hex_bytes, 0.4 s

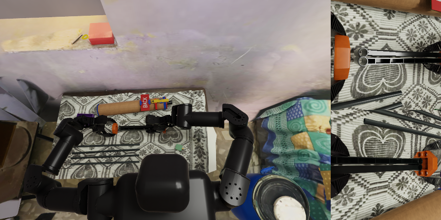R -117 1110 293, -64 77 -1, -2 0 100, 30. L -333 1112 288, 58 82 2, 2 1 -100, 68. Camera 1153, -1 94 35, 100 1 0

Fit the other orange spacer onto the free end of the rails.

800800800800800800E4D8197FA81F7F880580973D
